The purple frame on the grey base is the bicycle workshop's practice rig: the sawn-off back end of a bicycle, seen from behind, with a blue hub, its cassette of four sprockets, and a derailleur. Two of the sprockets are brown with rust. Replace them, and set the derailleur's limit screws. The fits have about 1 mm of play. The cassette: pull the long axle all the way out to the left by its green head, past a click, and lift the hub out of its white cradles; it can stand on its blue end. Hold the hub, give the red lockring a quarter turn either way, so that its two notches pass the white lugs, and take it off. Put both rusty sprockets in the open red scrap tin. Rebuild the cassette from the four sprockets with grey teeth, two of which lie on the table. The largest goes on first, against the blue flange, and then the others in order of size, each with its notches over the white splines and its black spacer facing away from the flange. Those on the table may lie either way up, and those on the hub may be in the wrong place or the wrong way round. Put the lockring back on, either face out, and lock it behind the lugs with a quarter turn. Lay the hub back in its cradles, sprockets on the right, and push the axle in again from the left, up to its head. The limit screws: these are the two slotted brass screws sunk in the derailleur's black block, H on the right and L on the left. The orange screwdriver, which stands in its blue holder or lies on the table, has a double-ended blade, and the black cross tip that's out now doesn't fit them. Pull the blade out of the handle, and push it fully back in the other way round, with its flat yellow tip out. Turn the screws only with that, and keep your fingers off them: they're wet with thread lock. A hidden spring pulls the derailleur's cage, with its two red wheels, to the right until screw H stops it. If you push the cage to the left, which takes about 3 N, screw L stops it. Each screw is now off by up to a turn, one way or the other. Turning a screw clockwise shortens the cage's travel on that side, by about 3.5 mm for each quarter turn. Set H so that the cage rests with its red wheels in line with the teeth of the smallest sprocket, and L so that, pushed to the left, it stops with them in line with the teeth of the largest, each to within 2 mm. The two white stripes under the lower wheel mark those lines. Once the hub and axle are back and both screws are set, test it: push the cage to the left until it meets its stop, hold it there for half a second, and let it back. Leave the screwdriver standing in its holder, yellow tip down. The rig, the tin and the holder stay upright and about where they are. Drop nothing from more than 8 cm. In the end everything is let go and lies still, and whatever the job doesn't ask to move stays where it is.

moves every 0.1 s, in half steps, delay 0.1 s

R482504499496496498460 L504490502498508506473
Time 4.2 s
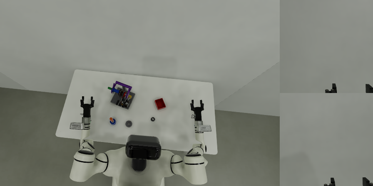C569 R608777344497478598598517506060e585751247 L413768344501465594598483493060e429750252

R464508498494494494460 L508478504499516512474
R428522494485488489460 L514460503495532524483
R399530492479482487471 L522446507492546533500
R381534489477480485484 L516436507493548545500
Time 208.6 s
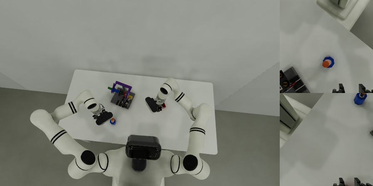C569 R532778327488599492449501586025e581704299 L440772310498600501417499444033e399679281

done
